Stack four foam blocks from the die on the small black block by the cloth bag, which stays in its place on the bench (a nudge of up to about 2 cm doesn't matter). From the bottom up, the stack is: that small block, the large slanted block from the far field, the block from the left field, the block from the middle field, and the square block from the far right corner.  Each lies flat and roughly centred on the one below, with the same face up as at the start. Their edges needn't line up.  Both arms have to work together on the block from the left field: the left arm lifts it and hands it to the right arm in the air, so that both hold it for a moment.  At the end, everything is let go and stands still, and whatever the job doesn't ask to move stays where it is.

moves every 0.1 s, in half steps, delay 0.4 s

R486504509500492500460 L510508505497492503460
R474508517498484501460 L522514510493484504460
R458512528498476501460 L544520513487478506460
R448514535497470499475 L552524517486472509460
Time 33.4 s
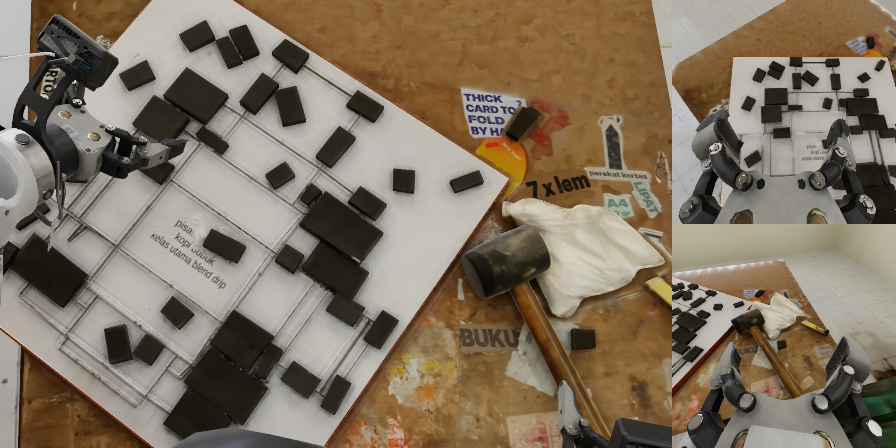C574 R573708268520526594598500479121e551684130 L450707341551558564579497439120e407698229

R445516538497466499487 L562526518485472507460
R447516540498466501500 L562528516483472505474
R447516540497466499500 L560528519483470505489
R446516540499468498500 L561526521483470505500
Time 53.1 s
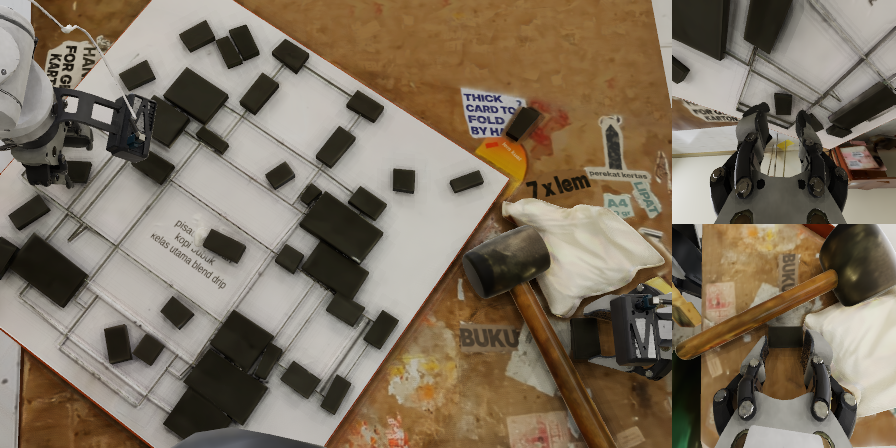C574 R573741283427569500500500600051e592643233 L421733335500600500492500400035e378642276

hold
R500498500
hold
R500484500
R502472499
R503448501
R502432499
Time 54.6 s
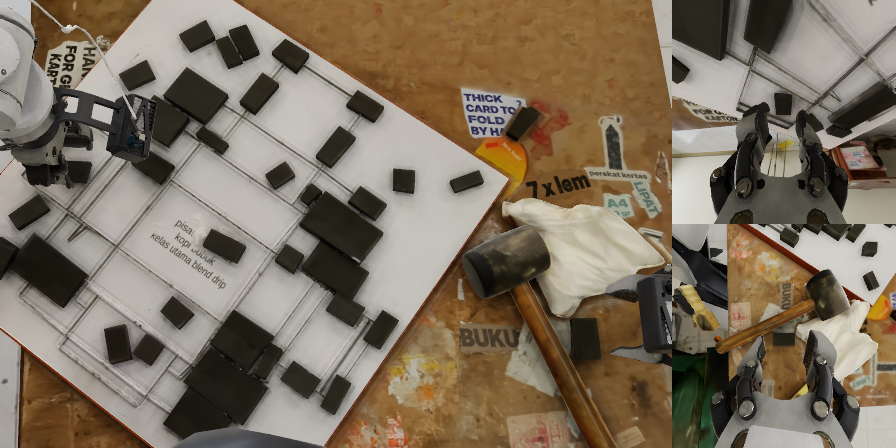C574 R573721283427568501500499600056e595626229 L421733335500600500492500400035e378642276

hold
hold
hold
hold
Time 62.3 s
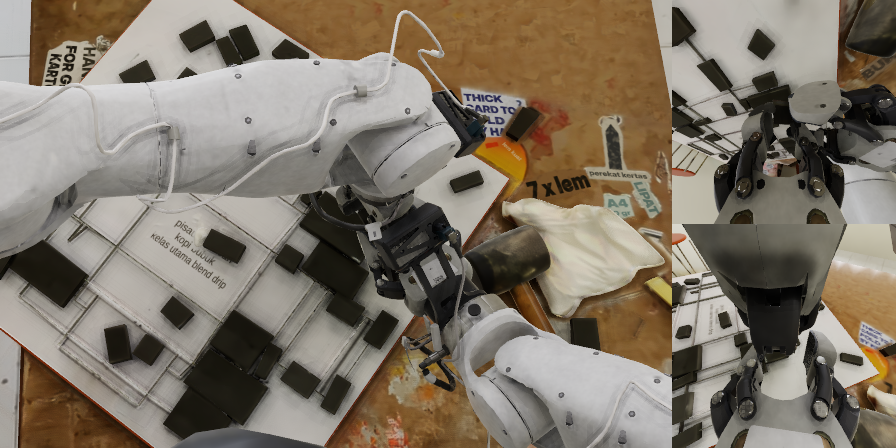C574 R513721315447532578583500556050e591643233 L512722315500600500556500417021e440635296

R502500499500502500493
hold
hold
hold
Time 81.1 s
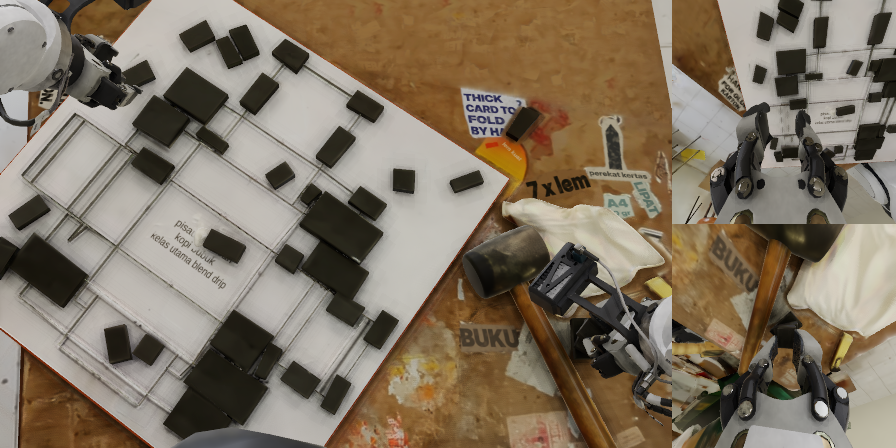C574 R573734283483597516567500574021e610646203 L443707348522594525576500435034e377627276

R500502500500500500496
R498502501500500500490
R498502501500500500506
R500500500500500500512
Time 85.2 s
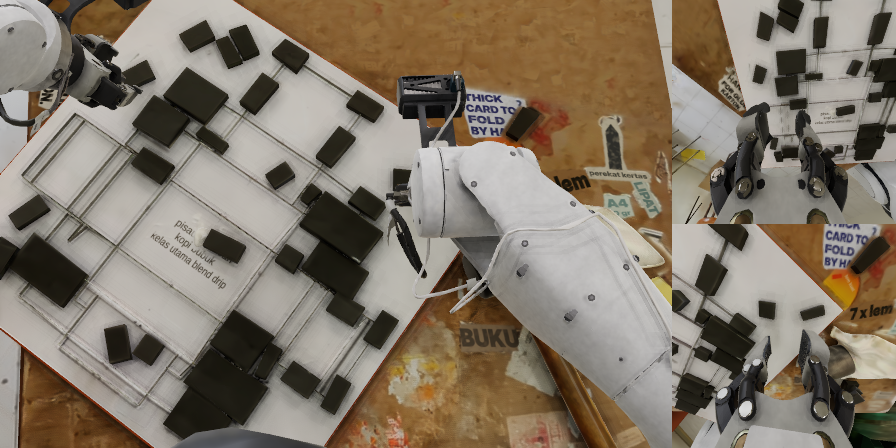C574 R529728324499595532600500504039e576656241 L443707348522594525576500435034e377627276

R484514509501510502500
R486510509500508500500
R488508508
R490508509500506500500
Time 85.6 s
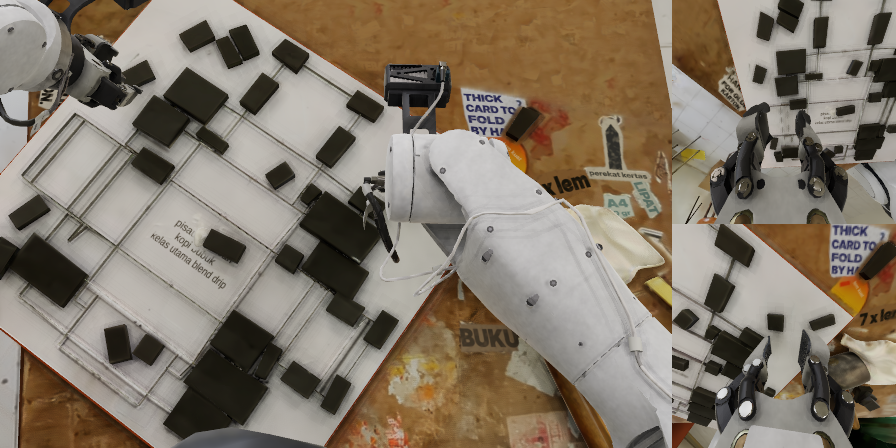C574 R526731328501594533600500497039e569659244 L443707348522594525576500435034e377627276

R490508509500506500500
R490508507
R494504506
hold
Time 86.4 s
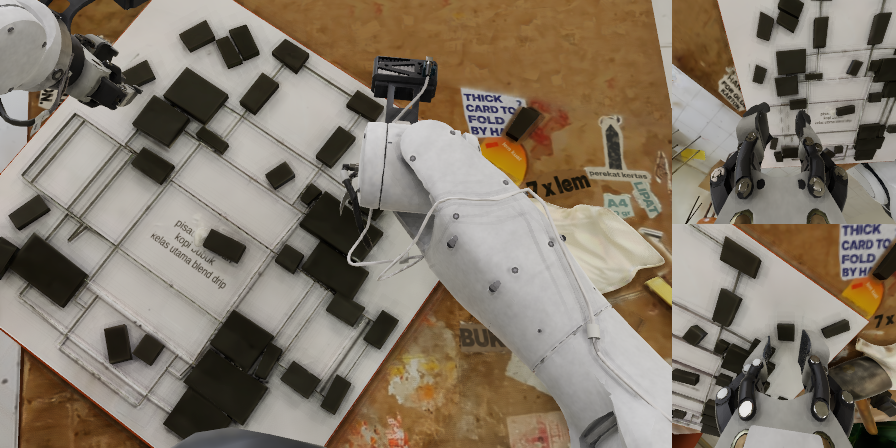C574 R522734331503594533600500491039e562661246 L443707348522594525576500435034e377627276

R500530500
R501532496
R501524497
R500514500500500500475
R499506498500500500475
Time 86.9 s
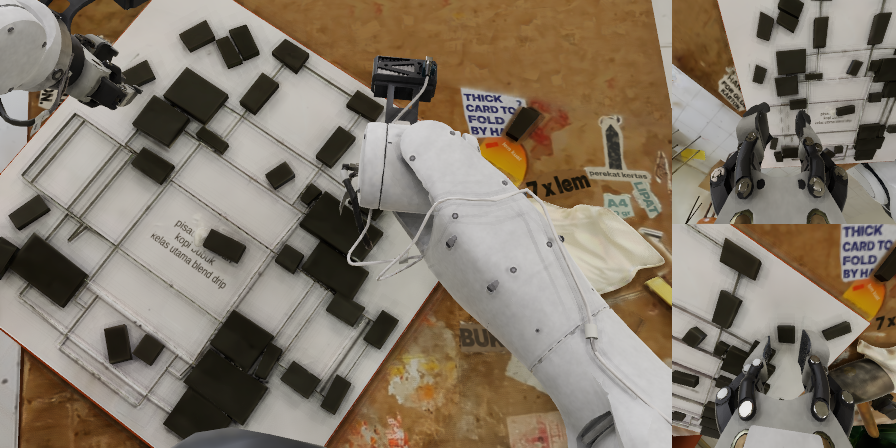C574 R522735332503594533600500491039e562661246 L443707348522594525576500435034e377627276

R499502498500500500483
R500500500500500500492
R502500499500500500492
R502500499500500500492
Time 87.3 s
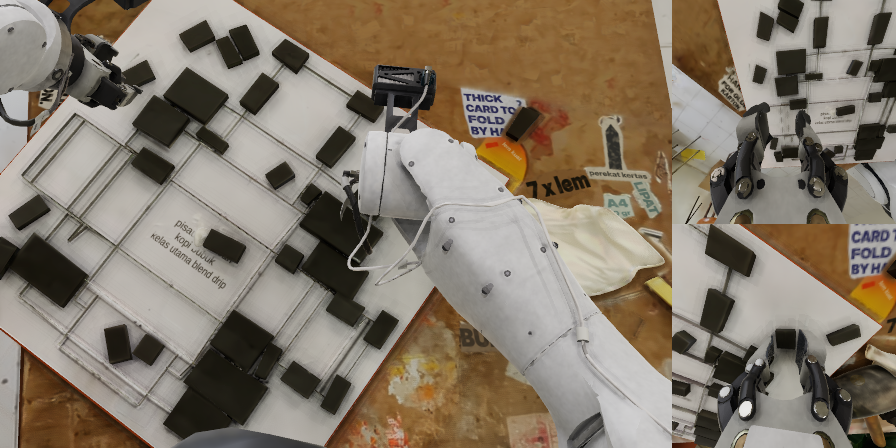C574 R522739332503594533600500490027e560663245 L443707348522594525576500435034e377627276

R500488500
R500478500
R501450502
R501430502
R499448504
R501480502e506500498
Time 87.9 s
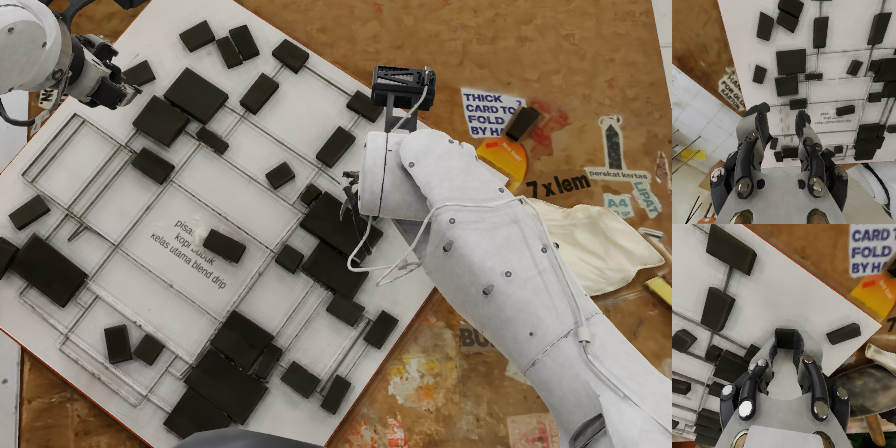C574 R522738331503594533600500491022e561663245 L443707348522594525576500435034e377627276

Re501510496
hold
hold
hold
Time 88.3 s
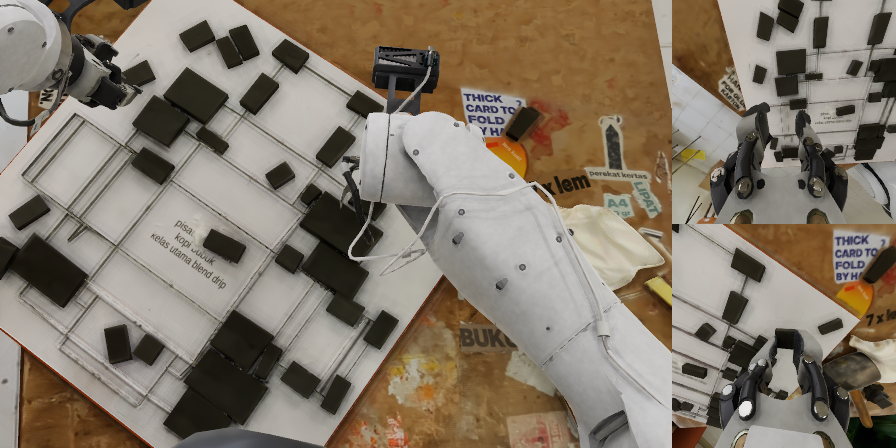C574 R522729332503594533600500491022e564659246 L443707348522594525576500435034e377627276

hold
hold
R514494485500496500490
R528488470500490500490
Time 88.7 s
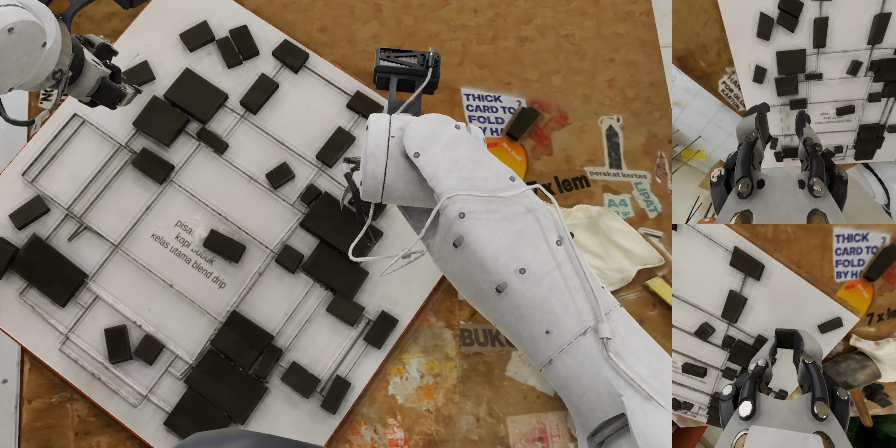C574 R522729331503594533600500490022e564660245 L443707348522594525576500435034e377627276

R544484459502486499490
R548480453502484499490
R551480450500484500490
R534486468500490500490
R534490468500490500490
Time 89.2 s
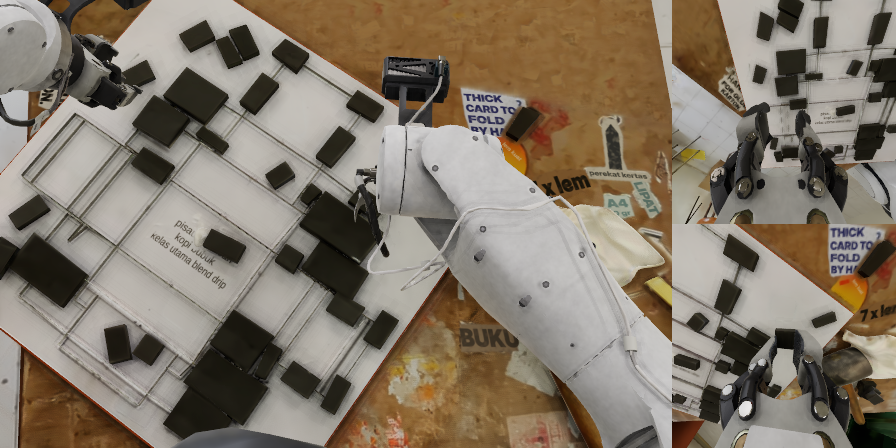C574 R525727327501594533600500495022e570660243 L443707348522594525576500435034e377627276

R541490456500484500490
R555490449500484500490
R536492468500490500490
R536496468500490500490
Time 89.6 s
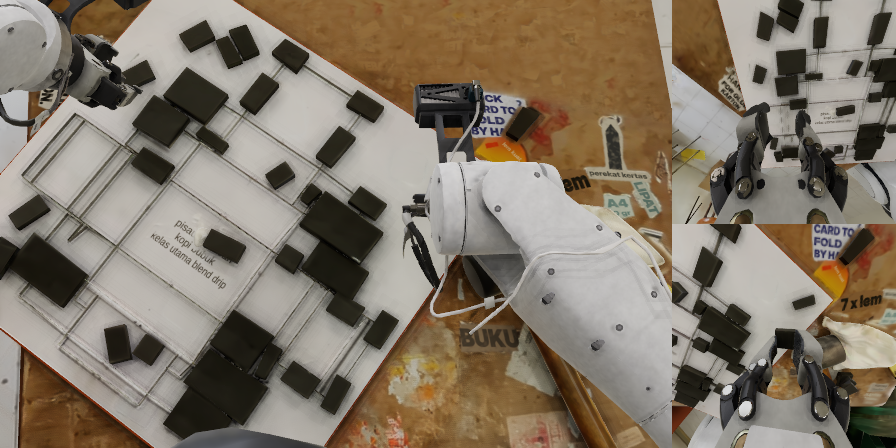C574 R534724319498594533600500505022e583658236 L443707348522594525576500435034e377627276

R544496459500484500490
R558496450500484500490
R536498468500490500490
R537498470500490500490
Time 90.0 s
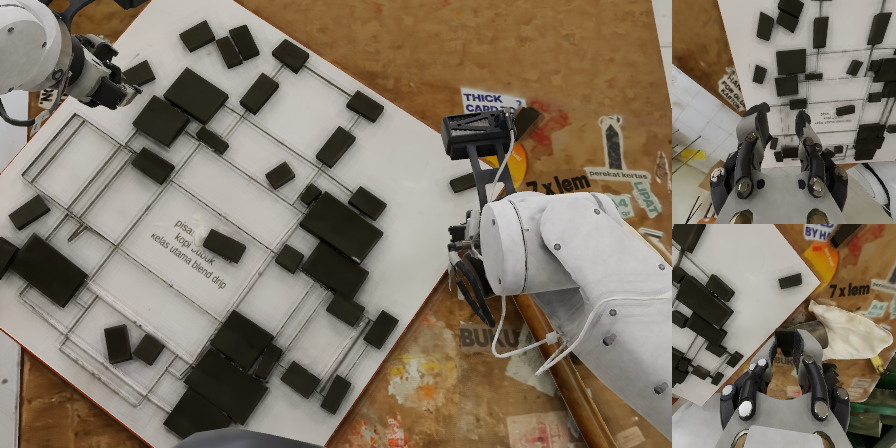C574 R542722311495594533599500515022e593657227 L443707348522594525576500435034e377627276

R542500460500484500490
R558500452500484500490
R536500468500490500490
R538502467500492500490
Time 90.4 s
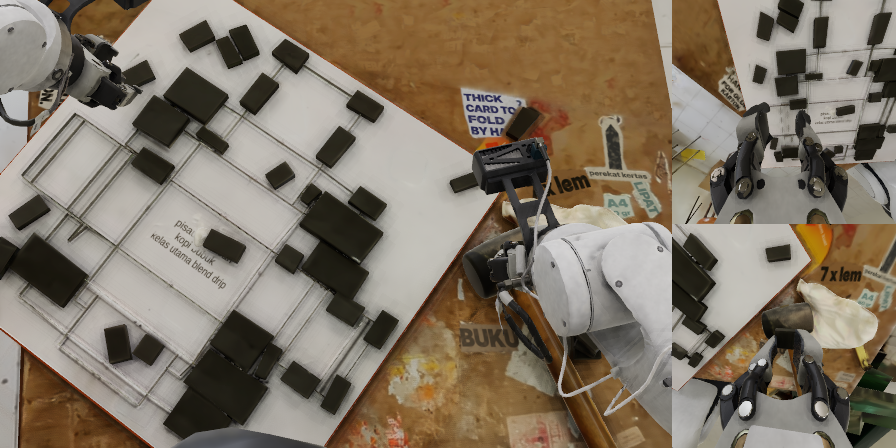C574 R551722303492594532597500525022e601655218 L443707348522594525576500435034e377627276

R544502459501484502490
R560504450500484500490
R535504470500492500490
R531516473500492500490e508506464
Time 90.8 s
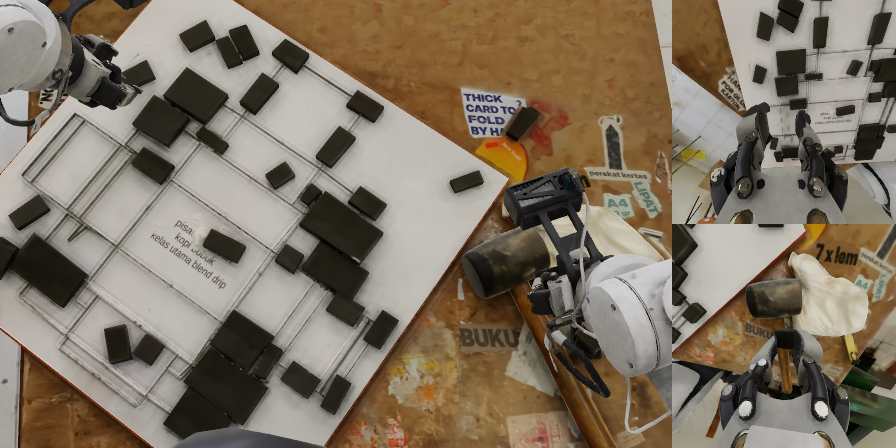C574 R559722295488594531594500535022e606653208 L443707348522594525576500435034e377627276

R537528465500486500490
R536526468500494500490
R517532486
R503544495
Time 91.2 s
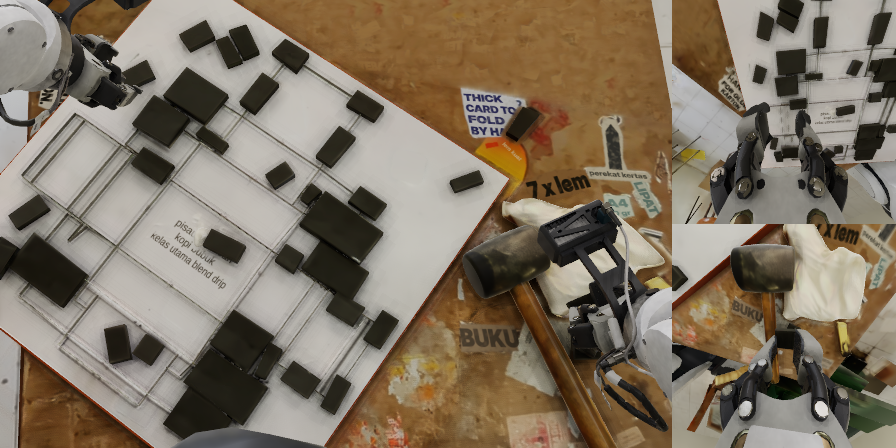C574 R568722288485594530590500544022e610651198 L443707348522594525576500435034e377627276

R501542496
R499530496
R500516500
R500510500
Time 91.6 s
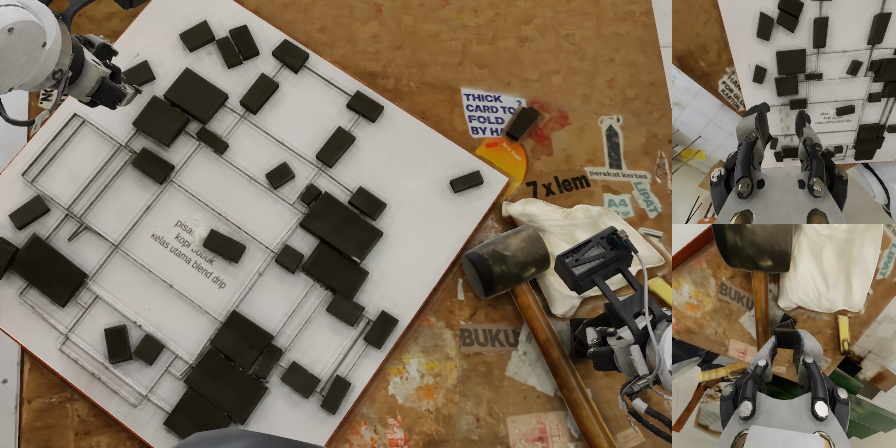C574 R573728284484594530588500548022e611652193 L443707348522594525576500435034e377627276

R500504500500498500514
hold
R500502500500500500496
R501502502500500500490
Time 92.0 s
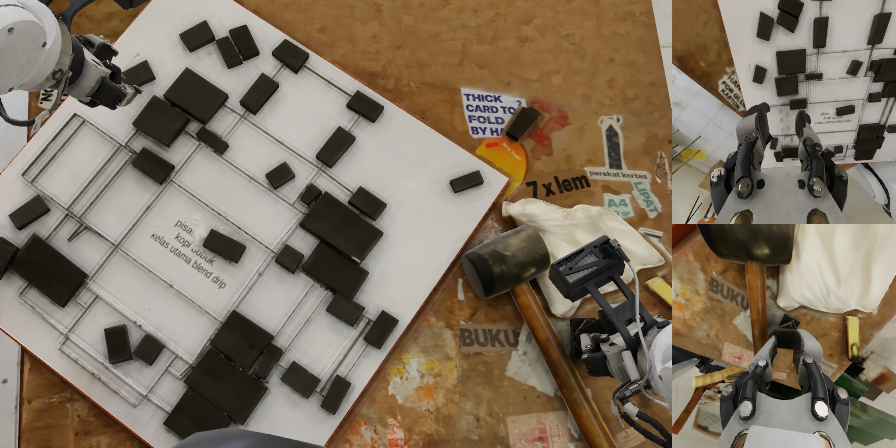C574 R573733283484594530588500548022e610654193 L443707348522594525576500435034e377627276

R501502502500500500507
R500500500500500500514
R500498500500500500509
hold
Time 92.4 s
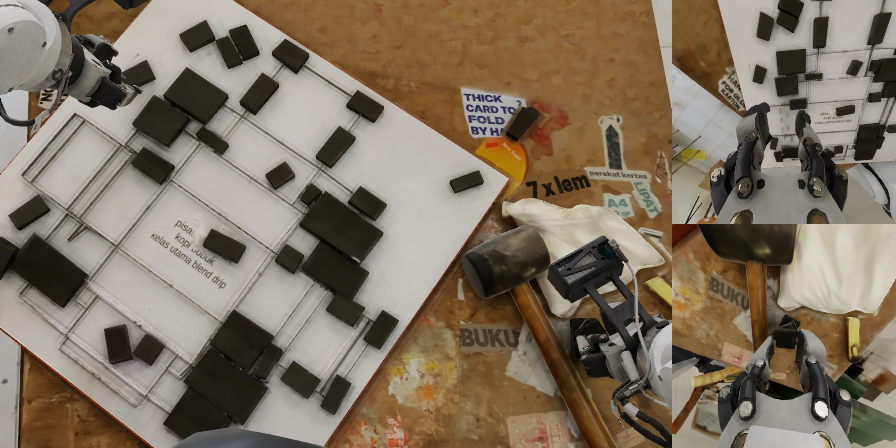C574 R573733283484594530587500549027e610654193 L443707348522594525576500435034e377627276

R500480500
R500464500
R501432504500500500534
R501412504500500500534
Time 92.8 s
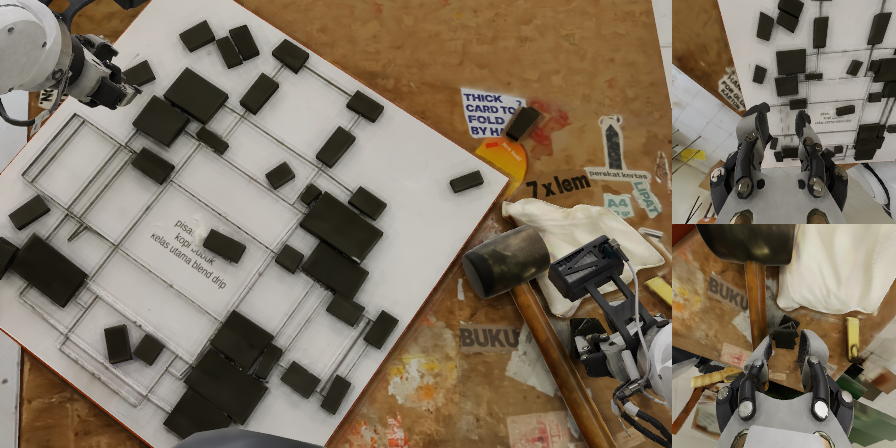C574 R573733283484594530587500548037e610654193 L443707348522594525576500435034e377627276

R502398508504500499523
R502398506504500499506e505484494
R502438506e501496497
R500478506
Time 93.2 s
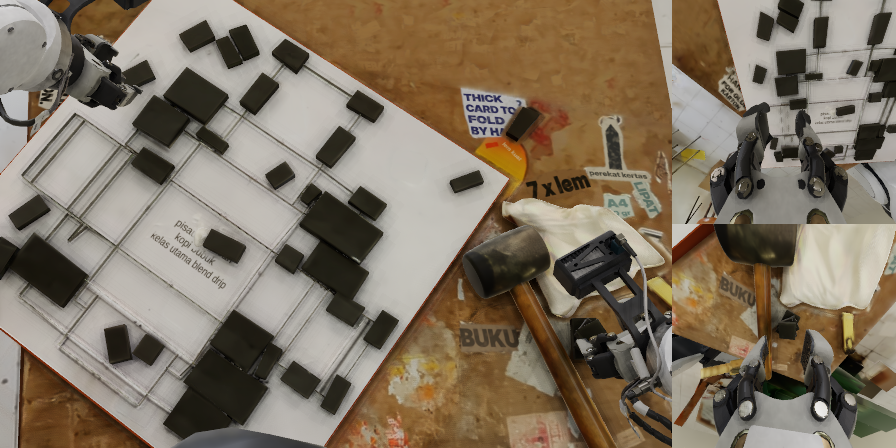C574 R573725282483595528587501549056e611651192 L443707348522594525576500435034e377627276

hold
hold
hold
hold
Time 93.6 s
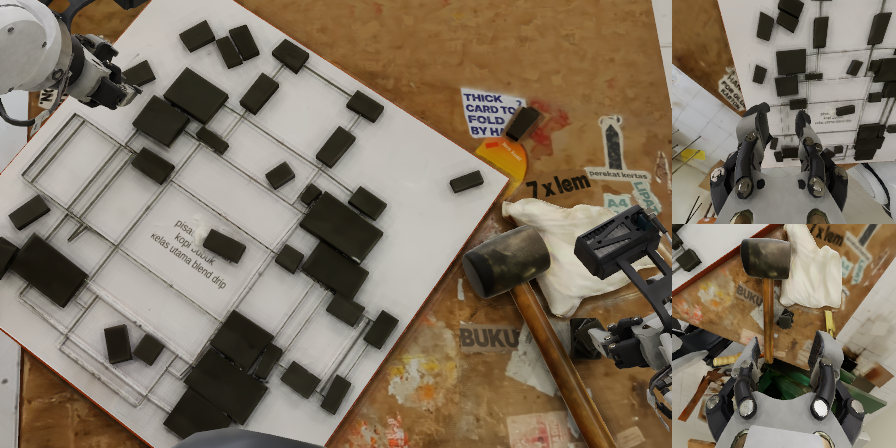C574 R573710284484594530587500549070e612648191 L443707348522594525576500435034e377627276

hold
hold
hold
hold
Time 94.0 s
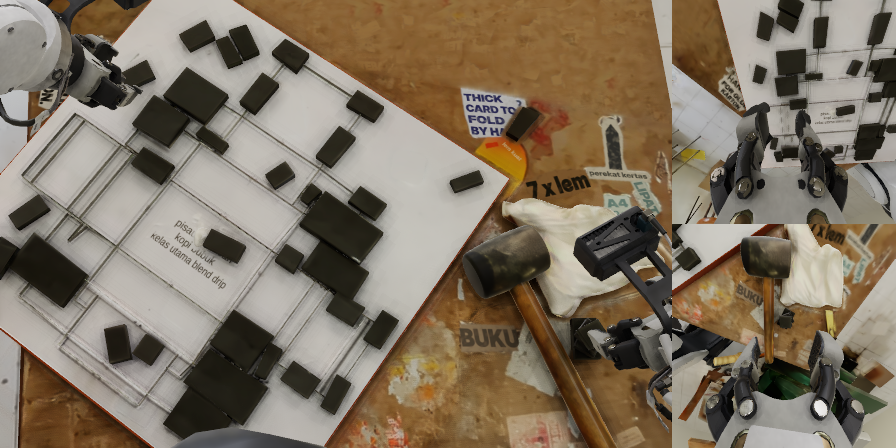C574 R573710283484594529587500549070e612649191 L443707348522594525576500435034e377627276

hold
hold
hold
hold
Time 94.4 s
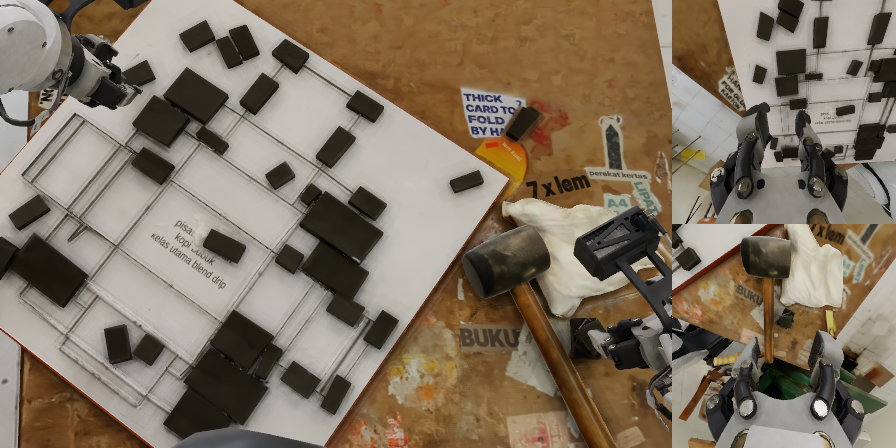C574 R573710283484594529587500549070e612649191 L443707348522594525576500435034e377627276

hold
hold
hold
hold
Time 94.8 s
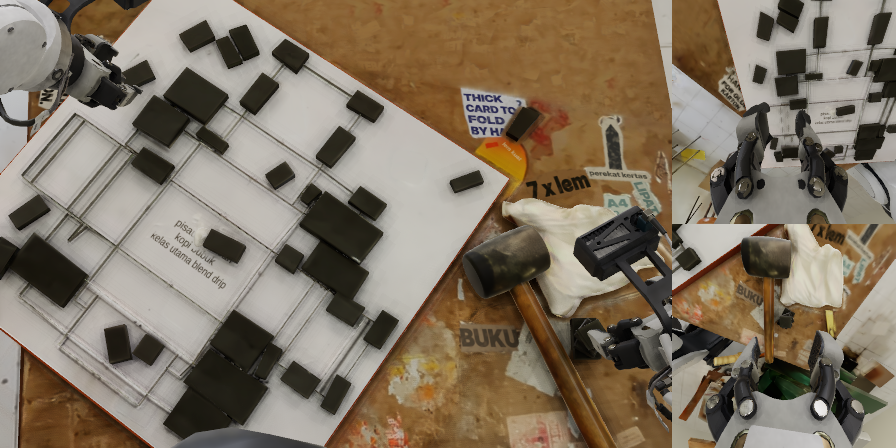C574 R573710283484594529587500549070e612649191 L443707348522594525576500435034e377627276

done
